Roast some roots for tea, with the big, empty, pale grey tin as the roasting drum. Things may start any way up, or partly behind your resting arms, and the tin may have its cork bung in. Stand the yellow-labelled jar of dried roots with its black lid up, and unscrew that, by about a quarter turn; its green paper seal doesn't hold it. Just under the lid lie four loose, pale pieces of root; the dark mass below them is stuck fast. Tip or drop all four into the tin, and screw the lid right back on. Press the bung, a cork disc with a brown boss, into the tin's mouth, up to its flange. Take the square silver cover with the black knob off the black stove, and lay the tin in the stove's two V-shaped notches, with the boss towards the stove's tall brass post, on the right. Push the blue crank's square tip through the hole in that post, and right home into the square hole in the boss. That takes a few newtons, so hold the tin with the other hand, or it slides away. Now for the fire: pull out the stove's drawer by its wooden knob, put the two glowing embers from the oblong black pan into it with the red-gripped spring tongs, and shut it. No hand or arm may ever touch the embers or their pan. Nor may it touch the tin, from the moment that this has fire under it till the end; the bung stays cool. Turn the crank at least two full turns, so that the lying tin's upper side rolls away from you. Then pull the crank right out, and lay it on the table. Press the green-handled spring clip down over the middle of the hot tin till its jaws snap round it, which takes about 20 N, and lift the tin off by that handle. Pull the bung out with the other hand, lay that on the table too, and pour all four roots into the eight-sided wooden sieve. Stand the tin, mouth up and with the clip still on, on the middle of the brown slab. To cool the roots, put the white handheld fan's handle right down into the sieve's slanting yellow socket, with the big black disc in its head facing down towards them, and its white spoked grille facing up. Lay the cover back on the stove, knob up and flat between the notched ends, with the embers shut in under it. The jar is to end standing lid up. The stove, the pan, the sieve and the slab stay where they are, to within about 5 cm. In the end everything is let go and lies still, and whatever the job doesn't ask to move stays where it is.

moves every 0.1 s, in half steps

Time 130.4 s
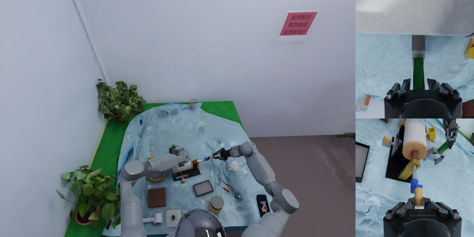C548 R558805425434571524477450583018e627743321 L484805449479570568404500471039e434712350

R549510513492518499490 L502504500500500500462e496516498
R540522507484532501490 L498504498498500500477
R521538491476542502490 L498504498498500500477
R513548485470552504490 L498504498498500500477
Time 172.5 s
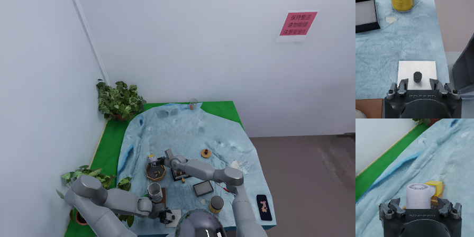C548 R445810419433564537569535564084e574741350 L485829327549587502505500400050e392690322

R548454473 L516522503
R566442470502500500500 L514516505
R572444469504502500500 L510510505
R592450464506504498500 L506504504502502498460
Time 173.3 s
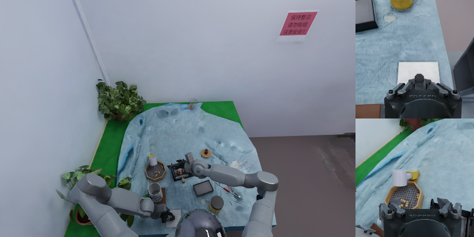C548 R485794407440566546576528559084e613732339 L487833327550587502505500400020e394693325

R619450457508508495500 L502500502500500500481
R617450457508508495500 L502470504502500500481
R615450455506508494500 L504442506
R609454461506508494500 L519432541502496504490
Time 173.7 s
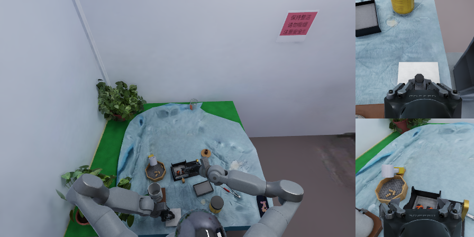C548 R509786398447567552581521555084e632725325 L487826329548588502506499400020e394689324

R598456466506508494500 L530440570503494508490
R553472479504504496500 L537442605507496508490
R512484493 L535448614503494510490
R498492498 L528452630503492508490
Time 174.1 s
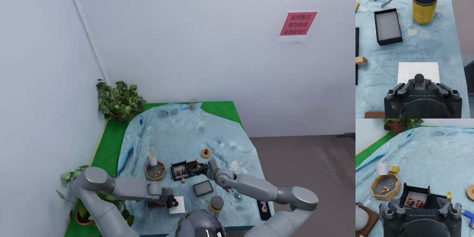C548 R519782395450567555583518553084e639721316 L493816347542591504510500401020e401681329

R500494502 L519454636504492506490
R500494502 L509460639504490506490
R498494502 L509460641504490506490
R498494500 L507466641502490506490e566472532
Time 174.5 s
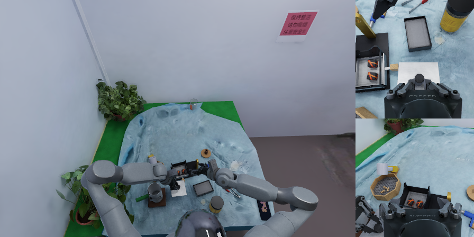C548 R519782395450567555583518553084e639721317 L496809372537593506516500401020e411677334

R500494500 L509468643502490506490e574476535
R500494502e500484504 L505476647502490506490
R500494502e500480506 L507484647502488504490
R500494502 L510494633502488504490
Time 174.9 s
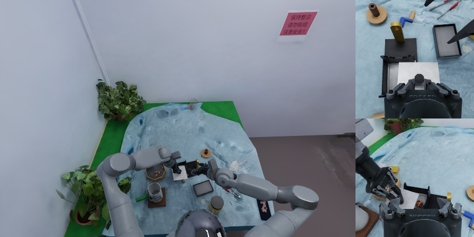C548 R519782395450567555583518554084e639719317 L498805398533594507522499402020e425676342

R500496500 L512498619502490504490e572526535
R498496500 L507498573502494502490e545514521
R498494500 L498496532
R498494500 L496498506
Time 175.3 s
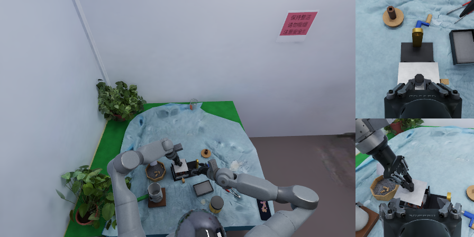C548 R519782395450567555583518554084e639719317 L500805410531595509525500403020e433679346

R498494500
R498494500
R498494502
R500496502
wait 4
L498504500
L496508500
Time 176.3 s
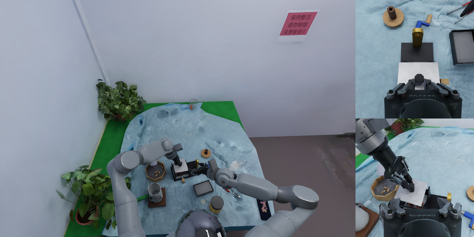C548 R519782395450566555582518554084e639719317 L499805410531595508525500403020e433680346

L496516500
L500522502
L500524504
L502524504
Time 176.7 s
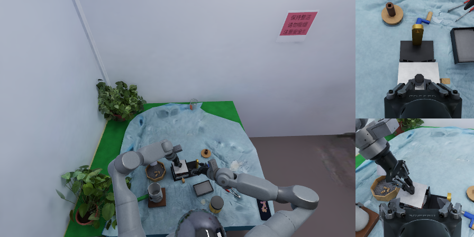C548 R519782395450566555582518554084e639719317 L499809410531595508526500403020e433682347

L508520504
L512518505
L508518504503502490490
L502518502503502484490
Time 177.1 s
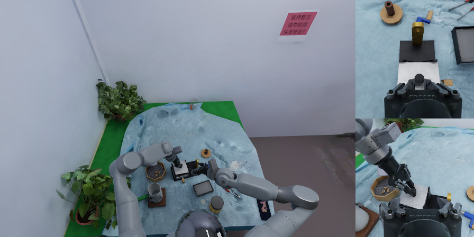C548 R519782395450566555582518554084e639719317 L500813411533594509525500403020e433685347

L500516500503500486490
L502512498503500488490
L500512498505500488490
L500514498505500488490
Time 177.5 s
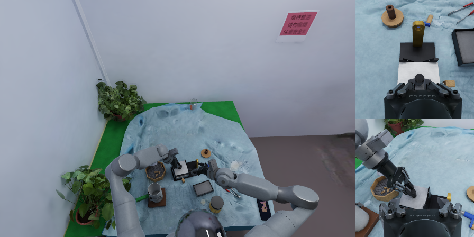C548 R519782395450566555582518554084e639719317 L499816411543589511525500403020e427689346

L500514496503500486490
L498510498503500490490
L500506500
hold
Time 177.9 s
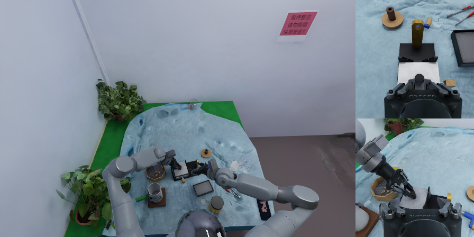C548 R519782395450566555582518554084e639719317 L499818410548587512525500403020e424692345

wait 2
L502500500500500500529
L500500500500500500529
L500500500500500500525
L500500500500500500509
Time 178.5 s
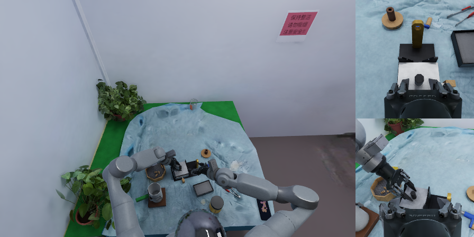C548 R519782395450566555582518554084e639719317 L499818410548587512525500403046e424692346

L490482497
L482466495
L474456496
L474458492
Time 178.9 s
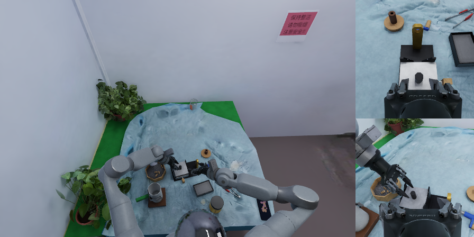C548 R519782395450566555582518554084e639719317 L496811410549586513525500403048e420688343

L482476495
L494492498
L498502496
L496502498
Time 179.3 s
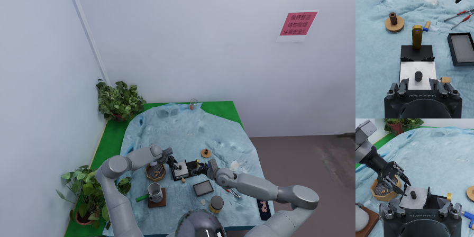C548 R519782395450566555582518554084e639719317 L495809409549586513525500403048e419686342

L496500500
hold
hold
hold
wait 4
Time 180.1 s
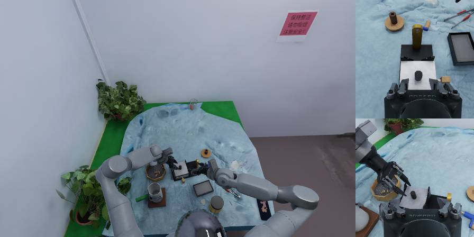C548 R519782395450566555582518554084e639719317 L495809409548587512525500403048e419686342

hold
hold
hold
hold
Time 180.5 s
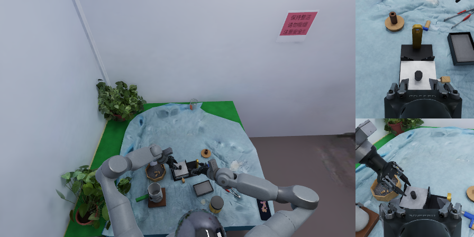C548 R519782395450566555582518554084e639719317 L495809409548587512525500403048e419685342

hold
hold
hold
hold
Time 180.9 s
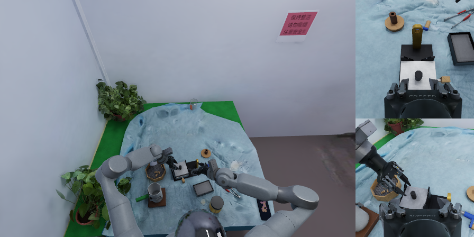C548 R519782395450566555582518554084e639719317 L495809409548587512525500403048e419685342

done
